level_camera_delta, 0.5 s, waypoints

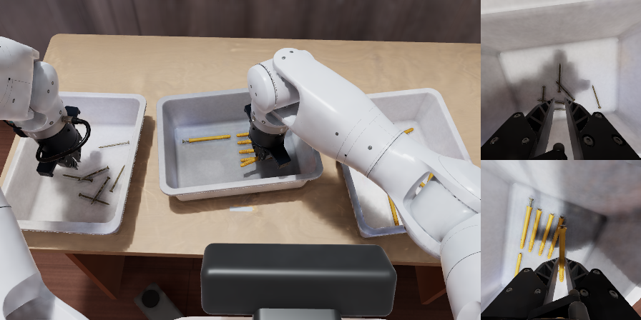R 38 780 474, -11 99 3, 45 7 -89, 7. L -321 760 446, 3 100 2, 18 -2 98, 15. Camera 835, 0 86 51, 100 0 0

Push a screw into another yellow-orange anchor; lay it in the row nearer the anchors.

R506534506477538498493 L492509499498507503501
